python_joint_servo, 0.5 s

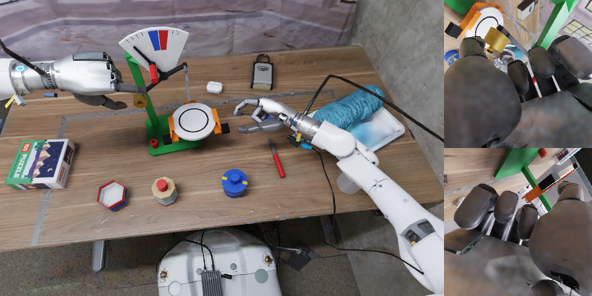R joints -41 -45 -29 -73 13 38 24, 546 -115 153, -9 90 -42, -99 -10 -1, 46, tips -48 -137 237, -46 -193 238, -14 -136 142, 7 -136 145, 23 -142 130. L joints -11 59 60 -73 87 -66 58, 558 162 291, 34 -43 -84, 13 -86 49, 47, tips -40 136 232, -40 194 234, -12 139 144, 10 141 147, 28 145 133. Camera 98 -4 788, 50 -7 -86, -13 -99 0
right.servo_j([-0.717, -0.781, -0.514, -1.266, 0.227, 0.671, 0.415])
right.gripper.move(0.046)
right.move_thumb(-0.048, -0.137, 0.237)
right.move_index(-0.046, -0.193, 0.238)
right.move_middle(-0.014, -0.136, 0.142)
right.move_ring(0.007, -0.136, 0.145)
right.move_little(0.023, -0.142, 0.130)
left.servo_j([-0.187, 1.031, 1.039, -1.274, 1.510, -1.150, 1.015])
left.gripper.move(0.047)
left.move_thumb(-0.040, 0.136, 0.232)
left.move_index(-0.040, 0.194, 0.234)
left.move_middle(-0.012, 0.139, 0.144)
left.move_ring(0.010, 0.141, 0.147)
left.move_little(0.028, 0.145, 0.133)

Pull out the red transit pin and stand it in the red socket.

right.gripper.move(0.047)
right.move_index(-0.046, -0.192, 0.238)
left.servo_j([-0.006, 1.396, 0.904, -1.819, 1.041, -0.767, 0.616])
left.gripper.move(0.049)
